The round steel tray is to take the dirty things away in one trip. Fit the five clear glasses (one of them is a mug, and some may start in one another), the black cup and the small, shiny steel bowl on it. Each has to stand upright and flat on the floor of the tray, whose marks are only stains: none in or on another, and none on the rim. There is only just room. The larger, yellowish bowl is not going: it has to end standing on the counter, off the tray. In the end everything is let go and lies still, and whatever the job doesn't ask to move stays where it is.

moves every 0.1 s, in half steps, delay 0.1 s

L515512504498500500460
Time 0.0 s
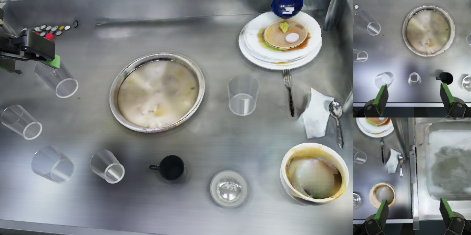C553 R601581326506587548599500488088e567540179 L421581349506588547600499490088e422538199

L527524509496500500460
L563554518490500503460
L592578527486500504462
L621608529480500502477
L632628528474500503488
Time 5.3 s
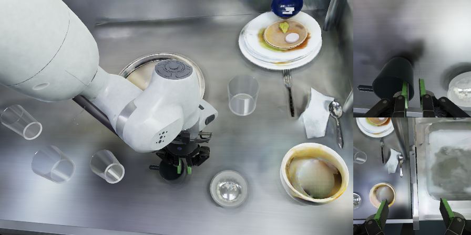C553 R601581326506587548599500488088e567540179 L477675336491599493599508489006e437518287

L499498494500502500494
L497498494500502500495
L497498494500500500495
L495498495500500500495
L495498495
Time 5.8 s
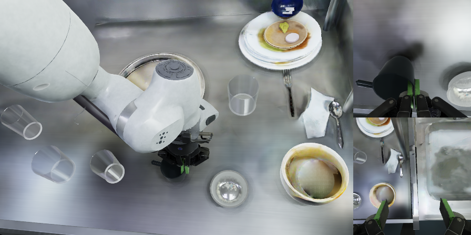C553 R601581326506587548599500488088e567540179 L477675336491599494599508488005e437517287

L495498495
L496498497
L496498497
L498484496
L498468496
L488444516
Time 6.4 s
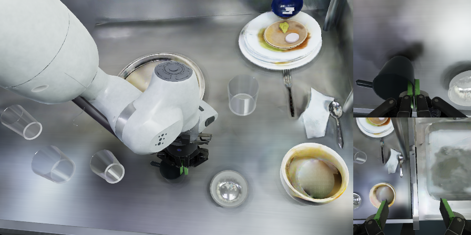C553 R601581326506587548599500488088e567540179 L477674335491599494599508489005e437517284

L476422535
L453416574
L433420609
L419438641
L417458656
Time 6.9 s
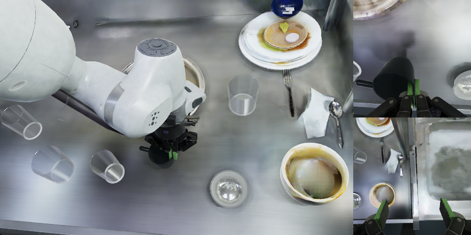C553 R601581326506587548599500488088e567540179 L468662346491599496599509488005e434514278

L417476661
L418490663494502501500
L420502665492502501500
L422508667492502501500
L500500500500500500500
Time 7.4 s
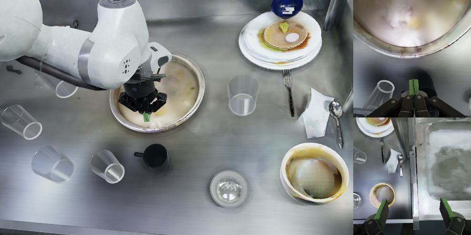C553 R601581326506587548599500488088e567540179 L451655373491600498599508490000e430516284

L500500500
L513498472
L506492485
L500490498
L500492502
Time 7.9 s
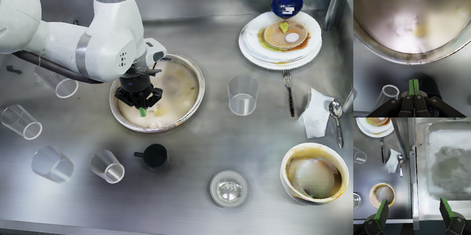C553 R601581326506587548599500488088e567540179 L451656373491600497599509488000e430517286

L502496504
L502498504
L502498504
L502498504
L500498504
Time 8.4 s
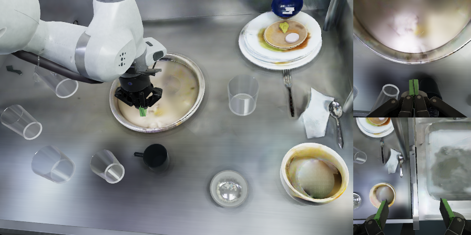C553 R601581326506587548599500488088e567540179 L451655373491600498599509489000e430516286

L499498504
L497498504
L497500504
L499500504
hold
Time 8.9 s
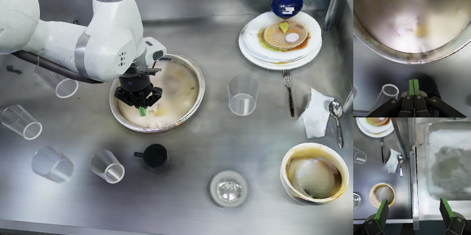C553 R601581326506587548599500488088e567540179 L451655373491600498599509490000e430516286

hold
hold
L510504485498500500535
L518508468498500500535
L539518423498500500535
L553526378496500500523
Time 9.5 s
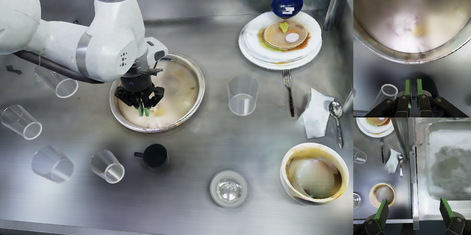C553 R601581326506587548599500488088e567540179 L453656371491600497599509490024e431516284

L560528353496500500511
L561524345
L547516373
L532508401500498500500
L513502440
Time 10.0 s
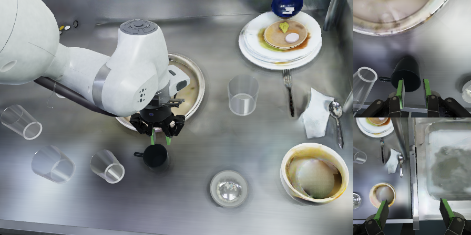C553 R601581326506587548599500488088e567540179 L464661348490599494599509488035e433514277

L504498467
L500498482
L502500488
L502500488
L502500488
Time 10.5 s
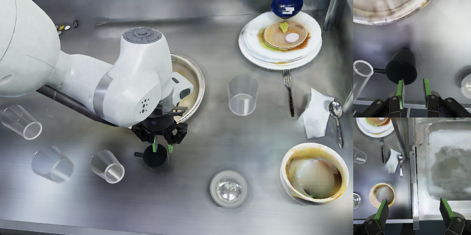C553 R601581326506587548599500488088e567540179 L465661345490599494599509489035e434513274

L501500488
L501498490
L499498494
hold
hold
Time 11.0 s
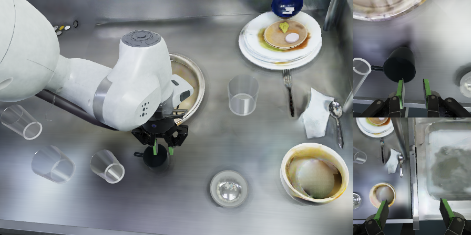C553 R601581326506587548599500488088e567540179 L465661344491599495599509490035e434513273

hold
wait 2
L500510502
L500518502
L500534502
L500550504
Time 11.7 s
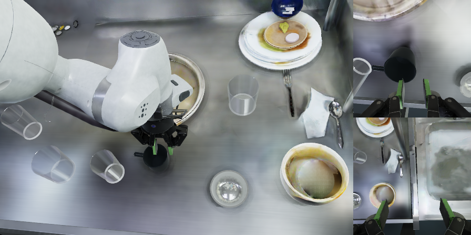C553 R601581326506587548599500488088e567540179 L465662344491600496599508490035e434513274

L501562506
L501572510
L501568510
L503562512
L505546511
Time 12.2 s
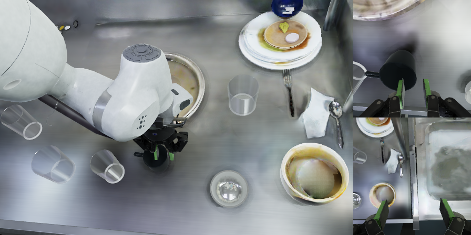C553 R601581326506587548599500488088e567540179 L464670343492600496599508490035e434515280

L506530515
L508520517
L506514517
L506514517
L506516515
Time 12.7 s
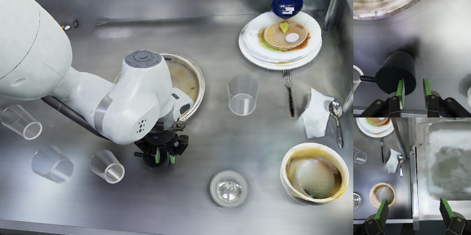C553 R601581326506587548599500488088e567540179 L464672343492600495599508490035e434516284

L506516513498502502465
L503514508498500500465
L500510504498500500465
L498504502498500500480
L496498502500500500495
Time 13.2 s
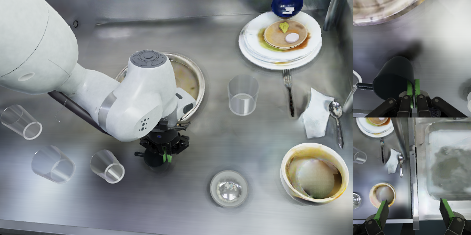C553 R601581326506587548599500488088e567540179 L465674345491599495599508490005e434517287

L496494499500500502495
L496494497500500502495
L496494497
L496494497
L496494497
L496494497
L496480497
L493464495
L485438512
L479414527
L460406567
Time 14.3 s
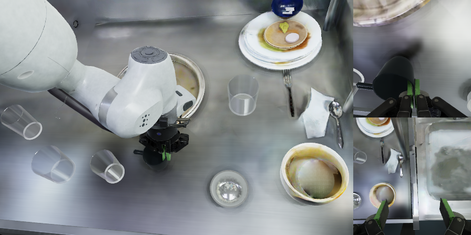C553 R601581326506587548599500488088e567540179 L464670347490599494599510491005e434517286

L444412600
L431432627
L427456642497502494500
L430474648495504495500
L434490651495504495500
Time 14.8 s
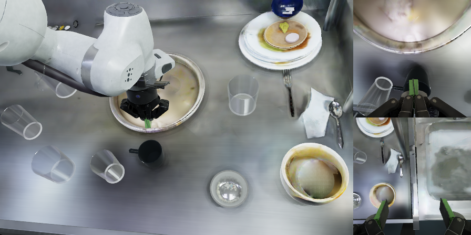C553 R601581326506587548599500488088e567540179 L451656370489599497599511492000e431516285

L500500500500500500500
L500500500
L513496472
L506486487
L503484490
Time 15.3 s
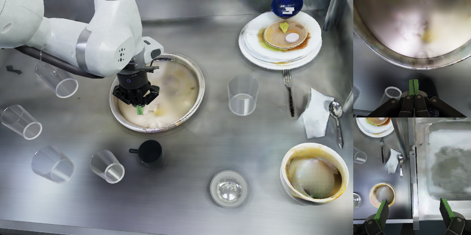C553 R601581326506587548599500488088e567540179 L448658376489599495599511493000e429518291

L503484490
L505482479502512500540
L506482467502522500540
L512484436498548500540
L515486411496570500540
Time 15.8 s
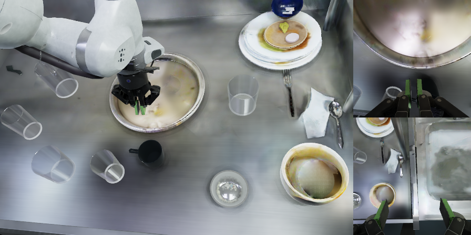C553 R601581326506587548599500488088e567540179 L448657374488599495598511485024e430517288

L520496385494588501540
L520502371494598501540
L517510377494598501540
L512516390496596500527
L508514418498578500515
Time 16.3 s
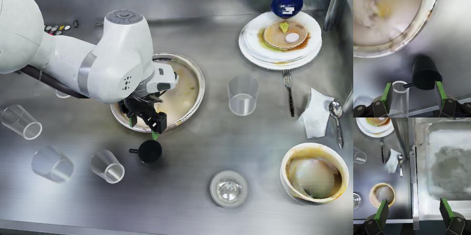C553 R601581326506587548599500488088e567540179 L453660355485599496574508434084e431514279

L504512439500562500500
L502502464500540500500
L500496480502524500500
L499492490504514500500
L499490494504510498500
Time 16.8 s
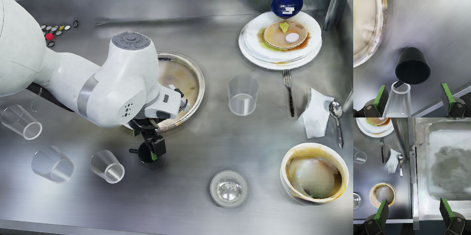C553 R601581326506587548599500488088e567540179 L453662348483599497557507418087e432513275

L499490492504508498500
L499490492504508498500
L499492492504506498500
L499492492
L501496494
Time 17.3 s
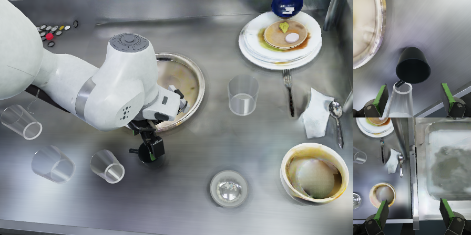C553 R601581326506587548599500488088e567540179 L453662348484599500554509416087e432513273

L503498496
L506500499
L506502499
L504504501
L504504501
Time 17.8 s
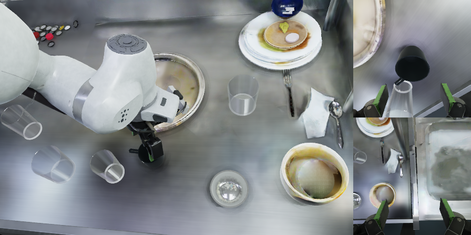C553 R601581326506587548599500488088e567540179 L453661347484599500554509416087e432513271

L502504502
L502504502
L502504502
L502504502
L502504502
L502504502
L502504502
L502502502
L502502502
L502502502
L502502502
L502510504
L501516508
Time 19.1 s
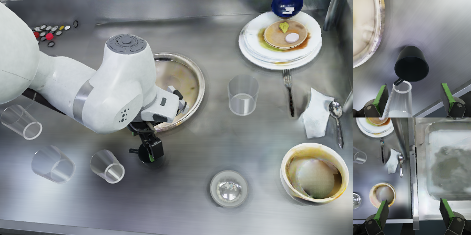C553 R601581326506587548599500488088e567540179 L453661347485599500554508416087e432513272

L501526510
L499534512
L496540515
L490542515
L488532516
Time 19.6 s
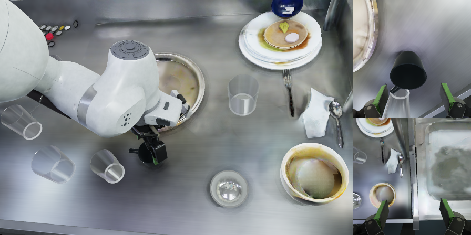C553 R601581326506587548599500488088e567540179 L455667347486599499553507415087e432514277

L486528516500496504500
L486522518503496506500
L484518518503496506500
L486518516504496503500
L486518514504498503500
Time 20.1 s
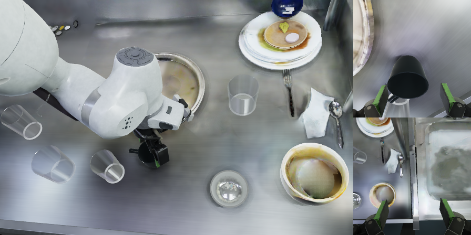C553 R601581326506587548599500488088e567540179 L455671347486599498553506415087e432516284

L486516514504498503500
L485516512504496503500
L487516512502496504500
L487514510
L487508512
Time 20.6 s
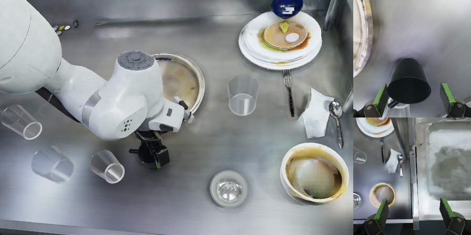C553 R601581326506587548599500488088e567540179 L455674348486599498553506416087e432517287

L487504512504498503500
L487502512505498505500
L485500510505498505500
L487500510504498503500
L489500509
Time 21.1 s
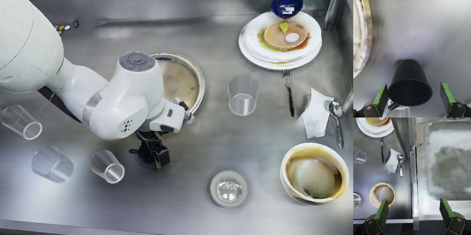C553 R601581326506587548599500488088e567540179 L454674348485599498553507416087e432517288

L491500507
L495500505
hold
hold
hold
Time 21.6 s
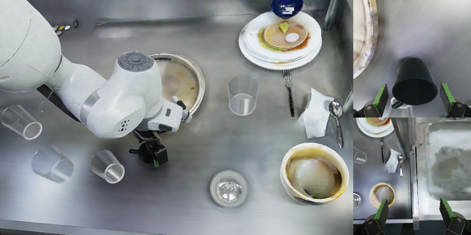C553 R601581326506587548599500488088e567540179 L453674349485599499554508416087e431517288

hold
L502506500
L502512500
L502510500
L500508500
L500504500500498500460
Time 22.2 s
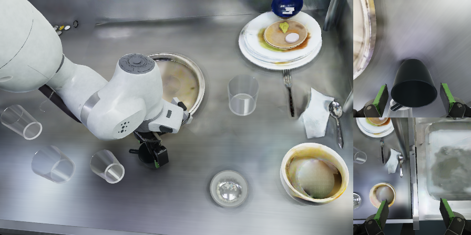C553 R601581326506587548599500488088e567540179 L453676349485599499554508416087e431518289

L500500502500498500460
L500500502500500502460
L500500500500500502460
L500500500500500500460
L500500500500500500460
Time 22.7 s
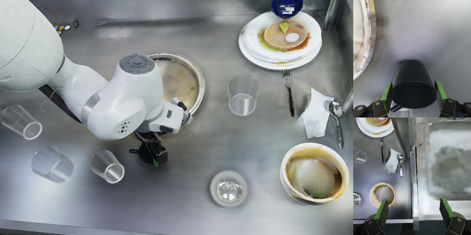C553 R601581326506587548599500488088e567540179 L453676349485599500554508416072e431518290

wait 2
L500484498
L500468496
L494430503
L489392509
L470378536
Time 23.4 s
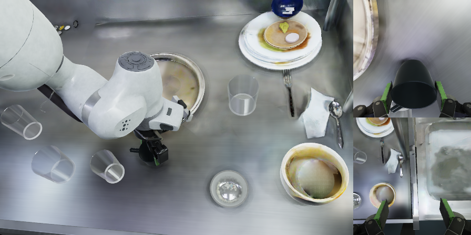C553 R601581326506587548599500488088e567540179 L454672351486599498556506417072e431517287

L457378560
L443410594
L436444621
L433476639494502499490
L434500653492502497490
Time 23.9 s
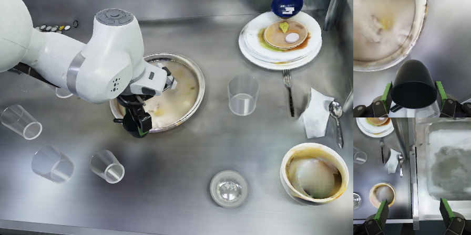C553 R601581326506587548599500488088e567540179 L443655370484599503556512418072e429516283

L444516646492504497490
L453524637492506499490
L467522605492506501490
L479512577492506501490
L493500543494506501490
